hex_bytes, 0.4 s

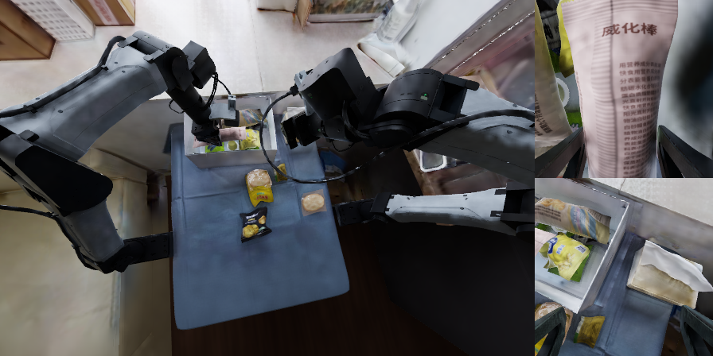R 108 355 229, -25 82 52, 86 -6 50, 95. L -133 465 241, 27 95 -16, 9 -19 -98, 59. Camera 569, 6 98 21, 100 -6 0

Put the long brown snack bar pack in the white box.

5CB6BC86479C7C88E11DC8088057EF81080280D671
